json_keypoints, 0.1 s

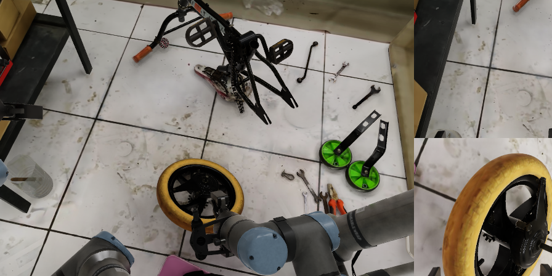R 204 -53 186, 42 22 -88, 88 14 45, 88. L 373 376 426, 49 -2 -87, -3 -100 1, 88. Camera -20 0 1056, 47 -4 -88, -2 -100 3
{"right": {"points": [153.2, -79.5, 292.1, 156.2, -60.9, 161.9, 250.9, -45.7, 210.8]}, "left": {"points": [314.2, 378.5, 531.0, 371.3, 322.0, 426.9, 374.6, 429.5, 426.0]}}

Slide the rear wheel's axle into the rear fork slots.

{"right": {"points": [144.1, -75.7, 292.9, 147.4, -58.0, 162.6, 243.2, -48.8, 210.7]}}
